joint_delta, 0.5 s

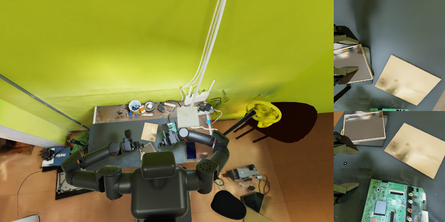R joints -49 -42 79 -111 -130 39 -62, 278 -35 63, -2 27 -96, 33 -91 -26, 62. L joints -35 73 -73 -128 134 14 51, 257 171 62, 8 -31 -95, 24 -92 32, 49. Camera 13 -34 1352, 40 -2 -92, -5 -100 1

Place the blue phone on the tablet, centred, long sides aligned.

R514452492463520479501508 L464482510545517572514499
